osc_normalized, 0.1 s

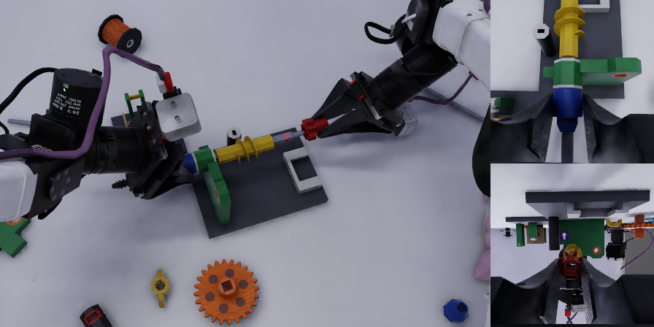R 401 -144 80, -25 66 -71, -94 -34 1, 20. L 328 60 88, 28 -82 -50, -95 -33 0, 30. Camera 3 12 706, 47 -5 -88, -1 -100 5

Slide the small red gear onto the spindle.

[-0.008, 0.016, -0.002, 0.000, 0.000, 0.000, 1.00, 0.000, 0.000, 0.000, 0.000, 0.000, 0.000, 1.00]
